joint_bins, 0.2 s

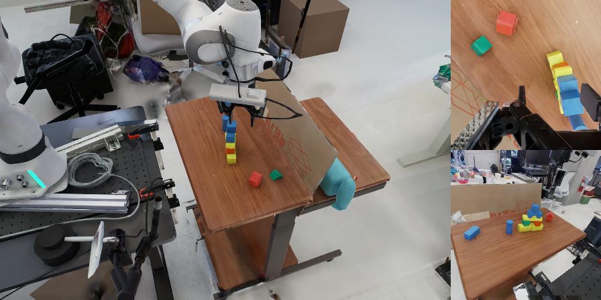R joints -14 19 7 -118 -2 139 -64, 594 -74 196, 3 0 -100, -86 51 -3, 61. Camera 346 -739 837, 19 65 -73, 96 -29 -1

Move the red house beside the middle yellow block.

124 136 123 137 130 127 136 174
